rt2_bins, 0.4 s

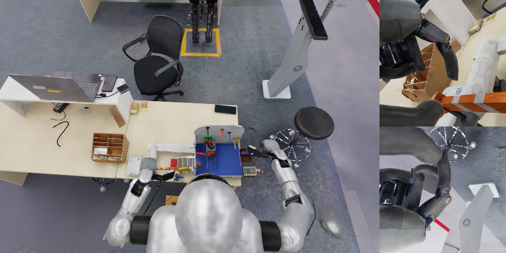R 503 -375 89, 7 4 -100, 100 -2 7, 0, tips 39 137 86, 40 140 112, 15 109 55, -1 115 59, -24 114 57. L 332 281 144, 11 27 -96, -99 4 -10, 30, tips 42 -120 93, 44 -146 128, 17 -105 64, 1 -110 63, -23 -110 63. Camera -19 39 1316, 47 3 -88, 4 -100 -1

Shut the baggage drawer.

0 124 124 81 141 136 110 255 128 128 128 128 128 128 128 128 128 128 128 128 128 128 128 128 128 128 128 128 128 177 128 128 128 128 128 128 128 128 128 128 128 128 128 128 128
